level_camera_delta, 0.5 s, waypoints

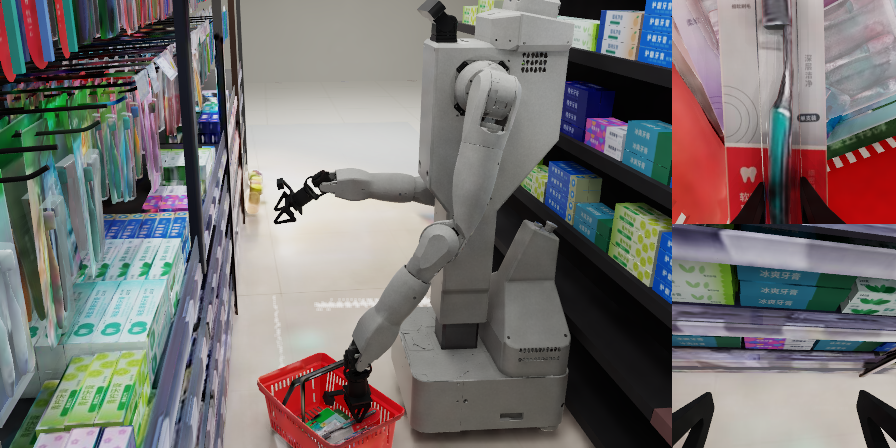R -211 797 2276, -80 60 5, -6 -16 99, 89. L 66 1267 1736, 2 100 1, -27 0 96, 21. Base. Head 0 43. Camera 1414, 0 34 94, 100 0 0

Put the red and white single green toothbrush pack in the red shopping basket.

R500500500500500500500 L504502501500500500517 B500500500 E500501
